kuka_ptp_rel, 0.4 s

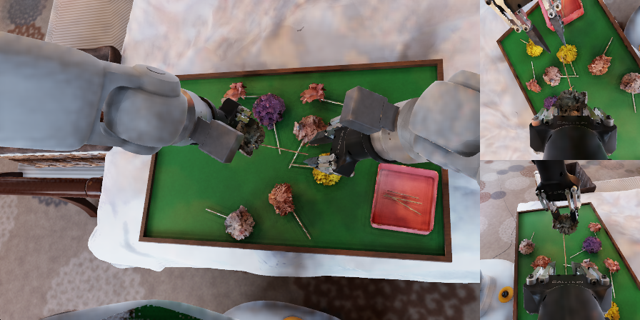R joints -115 -44 60 115 75 -4 -26, 383 -53 231, 4 65 -76, 100 -6 0, 33. L joints 101 79 -59 -122 -75 22 11, 403 66 220, 26 -10 -96, -90 33 -28, 37. Camera 177 -186 914, 23 34 -91, 23 -93 -28

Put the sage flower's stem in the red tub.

R: PTP_REL {A1 -7.21, A2 -6.73, A3 2.94, A4 -5.08, A5 -0.86, A6 3.14, A7 0.74}
R: GRIP(22.0)
L: PTP_REL {A1 -0.02, A2 0.00, A3 0.00, A4 -0.01, A5 -0.06, A6 0.04, A7 0.02}
L: GRIP(0.0)
